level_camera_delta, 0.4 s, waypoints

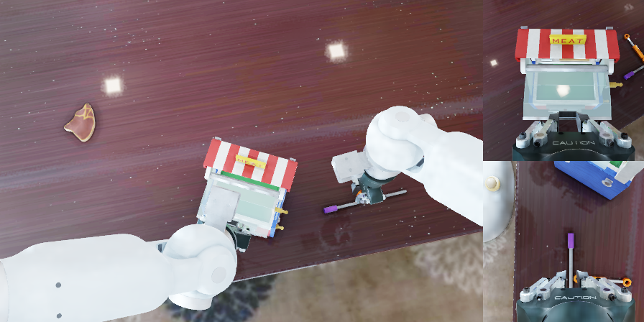R 240 1084 338, -2 100 0, -25 0 97, 17. L -18 984 255, 13 90 41, 96 0 -29, 26. Camera 1148, 0 93 36, 100 0 0

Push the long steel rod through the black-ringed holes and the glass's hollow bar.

R499555501500500500501 L500500500500500500474
